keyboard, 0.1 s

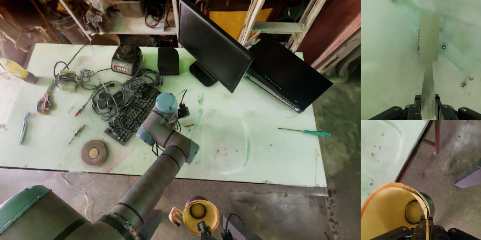R 72 744 -179, 7 98 19, 38 14 -91, 5. L -78 893 254, -4 100 -1, 27 0 -96, 22. Camera 948, -3 95 31, 100 3 0

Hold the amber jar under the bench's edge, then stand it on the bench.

R> x5 L> x22
